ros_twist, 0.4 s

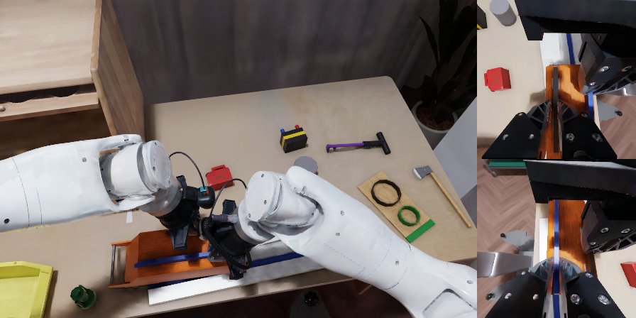R 324 5 115, 0 49 -87, 100 -2 -1, 8. L 381 35 115, -2 -30 -95, -100 4 1, 8. Camera 88 -12 817, 54 -8 -84, -14 -99 0

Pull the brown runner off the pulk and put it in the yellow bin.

right_twist: {linear: {x: -0.001, y: 0.000, z: 0.001}, angular: {x: 0.00, y: 0.00, z: 0.00}}
right_gripper: {position: 0.000}
left_twist: {linear: {x: 0.000, y: 0.004, z: 0.062}, angular: {x: 0.00, y: 0.00, z: 0.00}}
left_gripper: {position: 0.000}
